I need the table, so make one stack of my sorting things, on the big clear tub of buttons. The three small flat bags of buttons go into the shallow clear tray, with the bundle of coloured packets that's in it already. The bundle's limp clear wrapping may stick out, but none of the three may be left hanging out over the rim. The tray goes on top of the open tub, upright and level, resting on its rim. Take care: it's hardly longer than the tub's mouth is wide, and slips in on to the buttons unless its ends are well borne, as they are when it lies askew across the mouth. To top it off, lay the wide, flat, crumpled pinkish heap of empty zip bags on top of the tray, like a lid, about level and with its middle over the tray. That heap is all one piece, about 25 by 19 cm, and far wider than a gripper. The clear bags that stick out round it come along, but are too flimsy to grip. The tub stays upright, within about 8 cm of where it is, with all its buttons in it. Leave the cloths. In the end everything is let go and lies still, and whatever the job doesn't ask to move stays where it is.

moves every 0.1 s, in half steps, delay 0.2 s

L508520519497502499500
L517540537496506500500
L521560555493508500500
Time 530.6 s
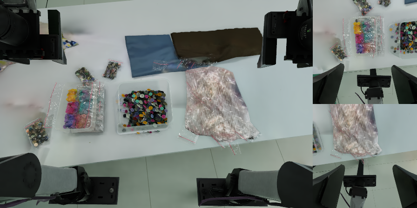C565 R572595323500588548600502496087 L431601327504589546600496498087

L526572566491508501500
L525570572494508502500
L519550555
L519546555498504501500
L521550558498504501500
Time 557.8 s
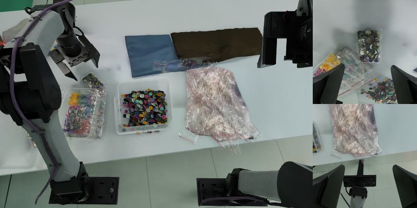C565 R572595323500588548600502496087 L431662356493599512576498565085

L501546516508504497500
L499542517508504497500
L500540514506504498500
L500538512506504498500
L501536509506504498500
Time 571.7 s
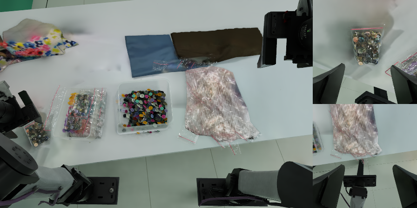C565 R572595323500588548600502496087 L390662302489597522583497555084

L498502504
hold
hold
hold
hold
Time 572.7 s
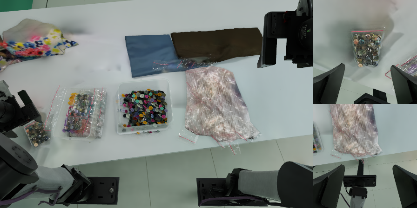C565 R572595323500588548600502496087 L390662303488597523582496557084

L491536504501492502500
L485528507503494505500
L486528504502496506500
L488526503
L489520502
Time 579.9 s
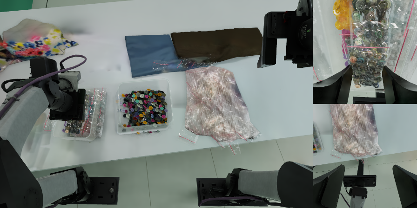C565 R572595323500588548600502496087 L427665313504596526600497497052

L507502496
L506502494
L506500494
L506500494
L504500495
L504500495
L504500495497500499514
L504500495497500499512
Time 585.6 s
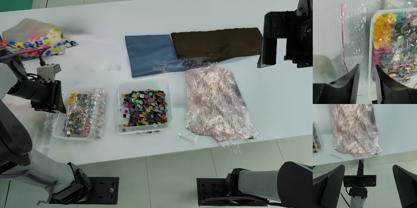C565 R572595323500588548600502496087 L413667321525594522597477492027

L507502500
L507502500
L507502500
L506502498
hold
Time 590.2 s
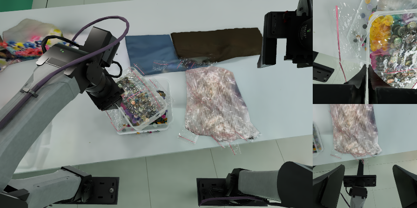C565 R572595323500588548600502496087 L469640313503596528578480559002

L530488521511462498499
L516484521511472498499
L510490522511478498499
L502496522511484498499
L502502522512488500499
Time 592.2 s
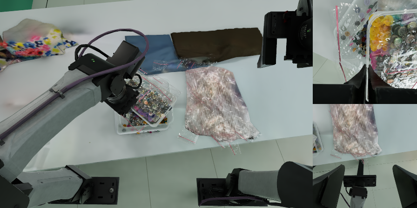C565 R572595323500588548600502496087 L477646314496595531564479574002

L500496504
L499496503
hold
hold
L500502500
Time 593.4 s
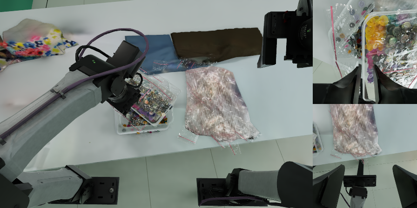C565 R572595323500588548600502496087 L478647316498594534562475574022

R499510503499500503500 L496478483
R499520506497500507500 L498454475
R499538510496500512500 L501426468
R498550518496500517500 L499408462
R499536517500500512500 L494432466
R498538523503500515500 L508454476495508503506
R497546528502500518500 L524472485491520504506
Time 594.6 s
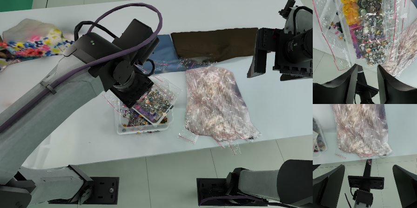C565 R572612324488591540598516493087 L488630316505593537571470564036

R497550528500500519500 L580492527500542488505
R496554527499500520500 L587494532501546487509
R496554527499500520500 L590494532501548487509
R496548524498500518500 L583496529501544487506
R496554524497500521500 L588496529501546487510
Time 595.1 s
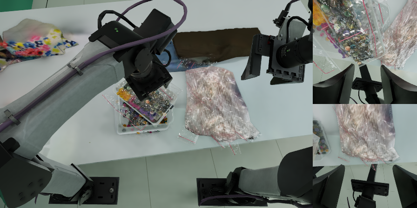C565 R572621328479590538596526492087 L500630321515593535582469548050

R494556523497500521500 L591496530501550487509
R496552519499500520500 L584494527501546487505
R494554520497500521500 L588498529500548486509
R495556522498500523500 L589500528500550486509
R496552519497500521500 L583500525501544487506
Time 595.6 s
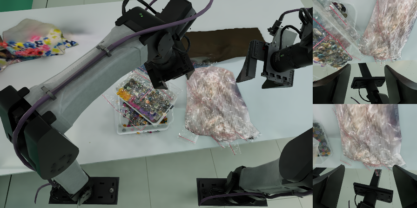C565 R572631331471589535593534490087 L514629328528591532589464527063

R494556516497500521500 L585504521500548488510
R494556516497500521500 L587504520500552488510
R493548512499498520500 L576504518498546489506
R493550512499498517500 L564526506495548492508
R494550509500498514500 L557544499491552494508
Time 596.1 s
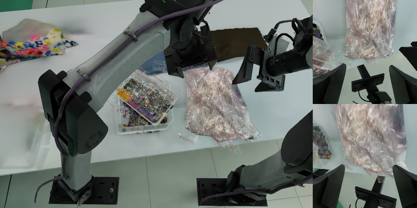C565 R572641334463587532590542487087 L530627337542586528590456504079

R493548507500498512500 L544570495492542495505
R495548503501498509500 L527592490492530498500
R495542503501498509500 L513602487492520498500
R497540502502498506500 L513592494497516495500
R497538502500498507500 L516568502504512488500
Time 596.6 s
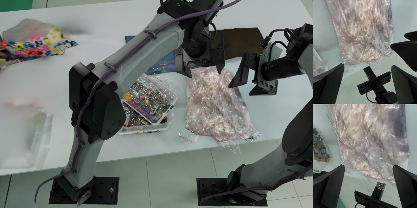C565 R572649335460586531588546487087 L536638339546587517589456488086

R496534500500498507500 L516548506506510484500
R494530499500498507500 L516532506506510484500
R496526498500498507500 L517506508508510483500
R495524496500498507500 L517496508508508483500
R495522496500498507500 L512496504507508486500
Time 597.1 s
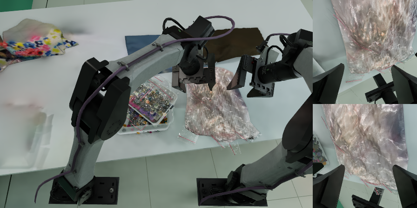C565 R572654335460586532588546487087 L535656337544589512590458488086

R494520494498498508500 L510496501506508487500
R494520494498498508500 L510494501506508487500
R494520494498498508500 L508492502504508488500
R493520493497498507500 L508492502504508488500
R493518493497498507500 L508492502504508488500
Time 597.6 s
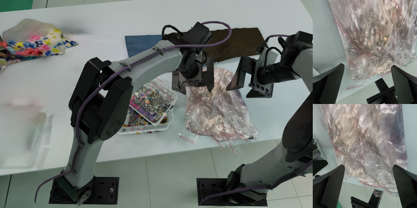C565 R572655336460585533588546487087 L535660337545588514589457487086

R493518493497498507500 L507492500502508489500
R493516493497498507500 L507486500502508489500
R493516493497498507500 L507480500502508489500
R493514493495498508500 L507482500502508489500
R493516493495498508500 L506482498501508490500
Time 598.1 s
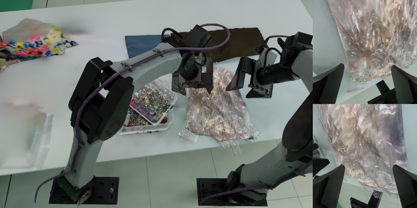C565 R572656336460585533588546488087 L535662337546588515589456486086

R493512493497498507500 L506482498501508490500
R496506493 L504482500502506492500
L503484501503504493500
L501492502
hold
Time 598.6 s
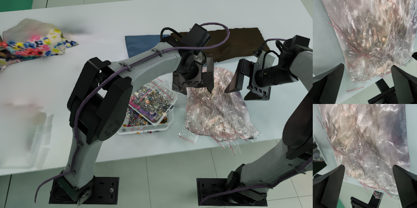C565 R572658335457585531587548487087 L536661337549586514587453483086

L500504500
L499506498
L497506499
L497504499
L500502500
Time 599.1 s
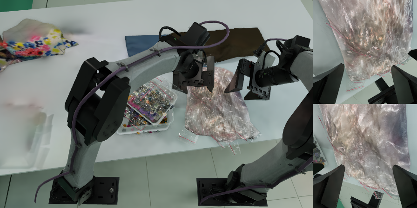C565 R572658335457585531586549488087 L537659337551585514586452482086

hold
R500514500 L500520500
R502530499 L501536502
R502528499 L500534500
R504532502 L504536502
R505530504 L505540504
R505530504 L505544504
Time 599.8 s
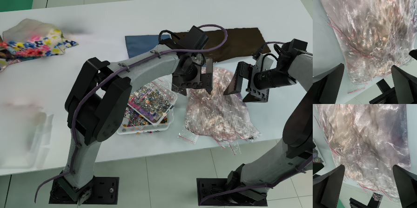C565 R571661334457585531586549487087 L536662337551585514586452482086

R502526503 L503544501
R503522505 L503544501
R503520505 L503548501
R502520503 L502552499496500505500
R503522501 L501556497494500506500
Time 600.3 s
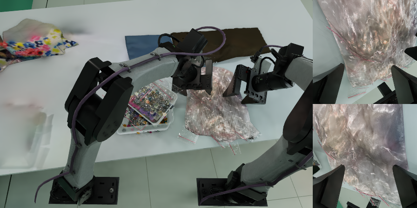C565 R572666335457585531586549487087 L537664337552584515585451481086

R503522501 L500560496494500506500
R503518501 L500558496493500507500
R501512502 L498552494493500507500
R501508502 L500546496494500506500
R500508500 L500542496494500506500
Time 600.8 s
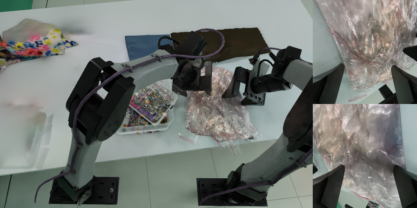C565 R572668335457585532586549487087 L537667338553584516585450481086

R501508502 L500542496494500506500
R500508500 L498542494493500507500
R500508500 L498538494494500506500
R500508500 L500522496
R500508500 L500504500
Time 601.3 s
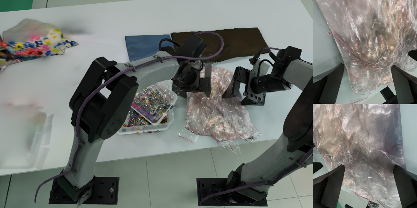C565 R572668335457584532586549487087 L537670338551585514585451482086

R500508500
R500508500 L498504501
R500508500
R500508500
R500508500
R500508500
R500508500
R500508500
R500508500 L500506500
R500510500 L500512500
R500510500 L498510501
R500510500 L498510501
R500510500 L498510501
R500510500 L499510498
R500510500 L497510499
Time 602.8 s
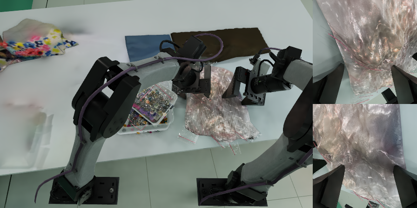C565 R572668335457584532586549487087 L537672338551585514586451482086

R500510500 L497510499
R500510500 L497510499
R500510500 L498510497
R500510500 L498510497
R500510500 L498510497
R500510500 L496510498
R500510500 L496510498
R500510500 L496510498
R500506500500500500492 L498506497498500501492
R500504500500500500492 L499502498498500501492
R499504498499500498488 L498502497498500501488
R498504497497500499493 L500502496497500502493
R498502497497500499489 L500500496497500502489
R497500495497500499492 L498498494497500502493
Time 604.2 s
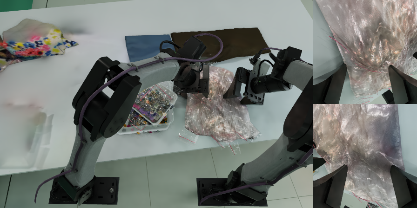C565 R573669335457584533586549488075 L537672338551585515586452482075

R497500495496500500495 L500498496
R498498497 L500496496
R498498497 L500496496
L500496496
R486498500 L515496493
R471498502 L529496493
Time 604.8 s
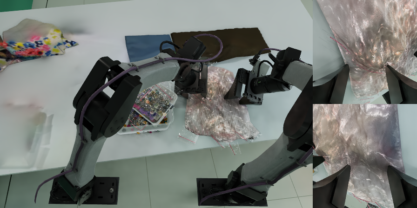C565 R572669335457584533586549488066 L537673338551585515586452482066

R472498501 L528496492
R476498499 L522496490
R477496498 L521494491
R477496498 L522494490
R477484498 L522484490501502494500
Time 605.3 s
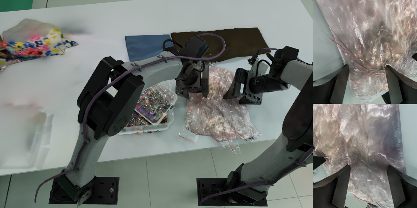C565 R572670335459586532587547487066 L538673339548586515587454484066

R476474496 L522472490501502494500
R477462498 L520460490500502493500
R478450500502500506500 L520448490500504493500
R483440499503500508500 L519438492499504491500
R487432501504500507500 L521428496502504489500
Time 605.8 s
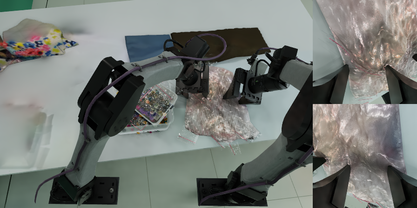C565 R572670335460586531588546487066 L537673338546587514588456484066

R490430507506500506500 L523428499504504488500
R490432507506500506500 L523428499506504487500
R490442507506500506500 L523432499506504487500
R490450507506500506500 L522436500507504486500
R490456507506500506500 L523438502507504486500
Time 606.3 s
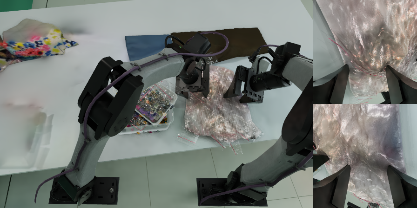C565 R571665334459586530588546486066 L537671338544589512589457485066

R491458508506500506500 L523438502507504486500
R491458508508500505500 L524438504507502486500
R491462508508500505500 L524438504507502486500
R492474505506500506500 L523442502507502486500
R489486502502500506500 L520448501506502487500
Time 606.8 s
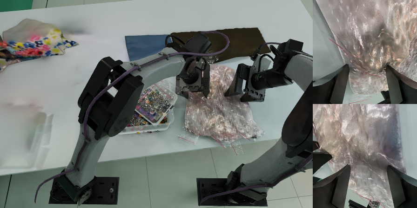C565 R571662335460586531588546487066 L537670337544589512589457485066

R490498499500500507500 L518454498506502487500
R490502499499500506500 L519464500504502488500
R492502498499500506500 L520472501504502488500
R492502498499500506500 L521482503502502489500
R492502498 L519490504503502491500
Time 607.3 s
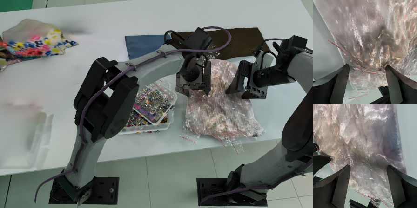C565 R571659335460585533588546488066 L537665337546588513589456485066

R492502498 L519492504503502491500
R492502498 L519492504502502492500
R492502498 L518492502502502492500
R492502498 L518492502502502492500
R492502498 L517492504502502492500
R492502498 L517494504502502492500
R492502498 L517494504502502492500
R492502498 L517494504502502492500
R492502498 L516494502503502493500
R492502498 L516494502503502493500
R492502498 L516494502503502493500
R490502499 L516494502503502493500
R490504499 L514494503503502493500
R492502498 L514494503503502493500
R492502498 L514494503503502493500
R490484499497498507500 L516476502502500492500
R490466499498496508500 L516458502502498489500
R488440500498492511500 L514432500501494487500
R486424500499490513500 L513414499500494486500
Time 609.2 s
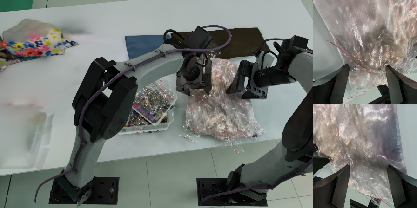C565 R571658336459585533588547488067 L537663338547587514588455484066

R483416496498488516500 L511402495499492487500
R478416488495486518500 L505402490495492489500
R474416481491484520500 L500404486492492491500
R473420477489484519500 L496412483490492492500
R498434482489486502500 L451446491489484509500
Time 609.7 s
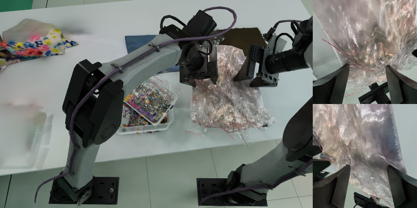C565 R571642339453581535585552493067 L543645338557580519582445485066

R508446483490486492500 L416480499485478524500
R495466484491478489500 L392506498485468529500
R480482484491472487500 L378514503489462526500
R466506491494468483500 L361530506490456525500
R461520499500466478500 L359544517495452525500
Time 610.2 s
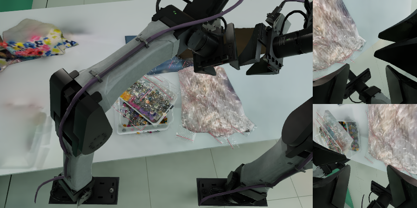C565 R562623339438573530576565499066 L548621333571567520570431484066

R460528509507468474500 L361562521496450527500
R463530519513470472500 L362576522493450530500
R461530525516472473500 L358580520493450533500
R460530531519474474500 L357578521493448533500
R488530534517484475500 L380578525494456535500
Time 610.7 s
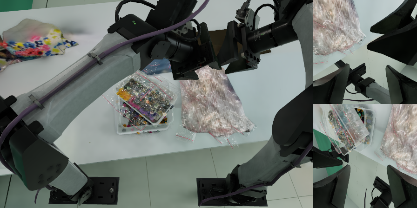C565 R545621337432571515573567514066 L533614327571564529568426497066

R490530535517484475500 L379580519491458537500
R482530535517484475500 L373588510487458539500
R496530538517488475500 L382596512486460540500
R508530538515492476500 L397590517486464540500
R504530540515492476500 L388592508484464541500
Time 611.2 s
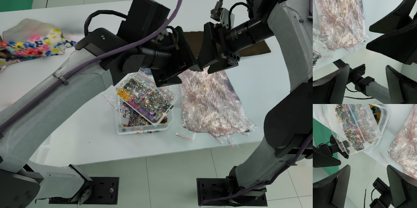C565 R531620336430571506570567526066 L521613324567563538566425507066

R513532542517494475500 L394600509482466542500
R492532539517488475500 L374604496479462545500
R503532538518492476500 L388596501479466545500
R508532542518494476500 L390600500477468546500
R497534535515490476500 L379602493475464547500
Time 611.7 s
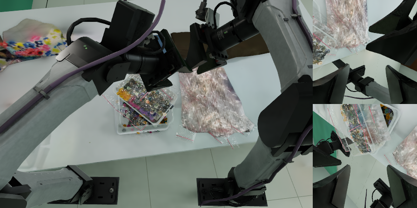C565 R524620335429571501568567531066 L514613323565563543565425512066

R502534537515492476500 L384606494475466547500
R509534537515494476500 L392604496477470546500
R497534533514492477500 L384598489476466544500
R507532536515494476500 L390602492476468544500
R512534537515496476500 L397602495476470544500
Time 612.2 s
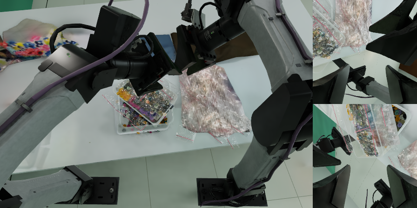C565 R517620334430571496565567535066 L508613321562564546564425517066

R526534536515498476500 L412596500478474543500
R505534530511492476500 L393600493476468544500
R507534529511492476500 L393602493476468544500
R482536516507484474500 L372598485475460542500
R498536516507490474500 L388594489475466542500
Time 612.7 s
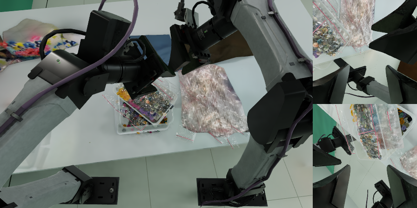C565 R512620334430571493564567538066 L503613320559564548564426521066

R512534523510494475500 L399598491473470543500
R501534528514492477500 L391600487473466543500
R506534532514494477500 L395604489472468545500
R481536534516486477500 L375602481472462542500
R495538532514490477500 L390596485472466542500
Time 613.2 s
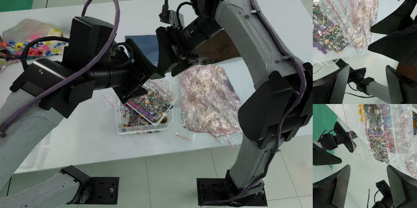C565 R505619332431571486561568541066 L497613318556564553562425526066

R506538534515494479500 L400600486472470542500
R506550539517494479500 L406604491473470539500
R491558549523492480500 L400612496476466537500
R495558551523494480500 L403608498478466536500
R501566557527496483500 L419604507484472534500
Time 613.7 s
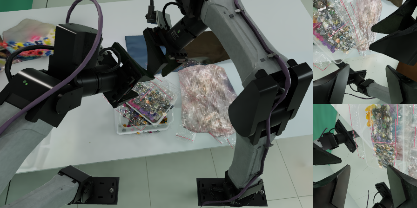C565 R498620331432571482558568545066 L490614317552565556560426530066

R512572563531500485500 L432602520489474531500
R519582562530502483500 L433614522487476532500
R523582557527502483500 L434618519486476533500
R523572557530502483500 L433610515486476533500
R523566554531502485500 L434608512486476533500
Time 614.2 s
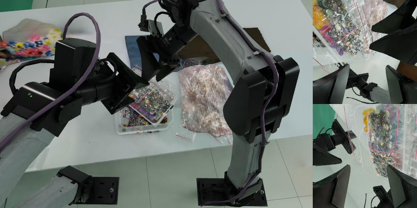C565 R495628331433571479557568547066 L488621316550565558558426533066

R525554553530502483500 L433594510486476533500
R525540550530502483500 L433586510486476533500
R525528550531502485500 L433578510486476533500
R526528548530502483500 L431580507484476534500
R528528546527502483500 L431582504482476535500
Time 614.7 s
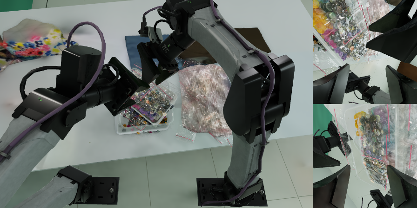C565 R494634332432571479557568547066 L488625317550563559558425532066

R528526544527502483500 L431584504481478534500
R535526547524502482512 L428574496483480532511
R541524545521500481512 L433560489485484529511
R544518543518500484517 L442546480487488525517
R549520547517502482511 L450536475490492521511
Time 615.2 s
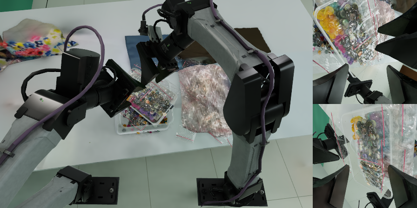C565 R494634334432571482556566550073 L484630319544567560559428537073

R556512554516502480507 L446516468491492520507
R562504555513502480500 L443504463491494520500
R561488554516502485500 L442486461495494522500
R558480539512500490500 L447468463500496526500
R555468529516500495500 L451442465510496530500
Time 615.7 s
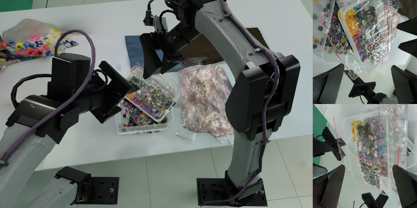C565 R498630341431571489556563555087 L477631316539569561561431539086

R549450528520500501500 L449430469516494535500
R540452522519500504500 L448442472514492536500
R534448519519500504500 L451460472509492537500
R525460510517498501500 L454490480502490532500
R520470506513498499500 L459506484496490527500
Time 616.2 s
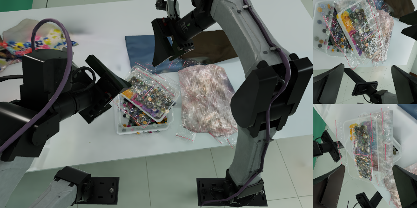C565 R504623347427568496553560559087 L474617312536564568566431530086

R518480502510500493500 L462512489495490522500
R519486504507500493500 L466508491496490519500
R520488506509502492500 L470506493498492518500
R520490506509502492500 L470506493496492517500
R519496504506502491500 L475504495498494516500
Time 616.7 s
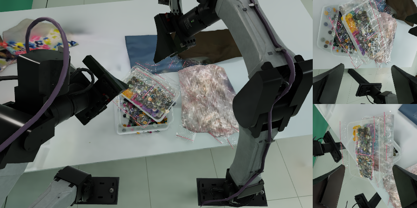C565 R504619347425566498551560562087 L471616311531565569569435530086

R517498504505502492500 L481504496498494511500
R512500504505502492500 L486504497498496508500
R508502502501502494500 L493504500
R504502502
hold
